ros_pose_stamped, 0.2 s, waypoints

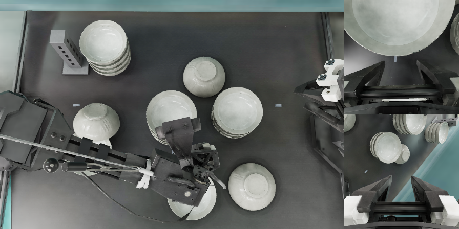R 12 -235 274, 29 56 -78, 46 63 63, 37. L -51 -12 45, 48 12 -87, 24 -97 0, 63. Camera -162 -4 799, 26 1 -96, 1 -100 -1
right_pose: {position: {x: 0.0124, y: -0.2346, z: 0.2736}, orientation: {x: 0.276, y: 0.901, z: 0.330, w: 0.060}}
right_gripper: {position: 0.0370}
left_pose: {position: {x: -0.0511, y: -0.0118, z: 0.0454}, orientation: {x: -0.959, y: -0.117, z: -0.256, w: 0.032}}
left_gripper: {position: 0.0635}

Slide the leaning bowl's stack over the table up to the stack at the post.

right_pose: {position: {x: 0.0122, y: -0.2344, z: 0.2742}, orientation: {x: 0.277, y: 0.902, z: 0.324, w: 0.062}}
right_gripper: {position: 0.0376}
left_pose: {position: {x: -0.0506, y: -0.0116, z: 0.0454}, orientation: {x: -0.960, y: -0.120, z: -0.253, w: 0.030}}
left_gripper: {position: 0.0646}
